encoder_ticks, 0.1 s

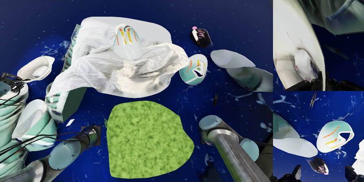R joints 45 -127 109 -94 -71 -42, 372 -532 436, 49 -1 -87, -1 100 -2, 87. L joints 131 -75 115 -149 -114 -44, 422 880 130, 48 -10 -87, -86 13 -49, 7. Camera 250 104 663, 16 -1 -99, -1 -100 1
2565,604,3292,975,1243,1575,87,3540,1198,3355,353,756,1553,7

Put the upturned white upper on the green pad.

2565,604,3292,975,1243,1575,87,3540,1181,3343,383,756,1553,0
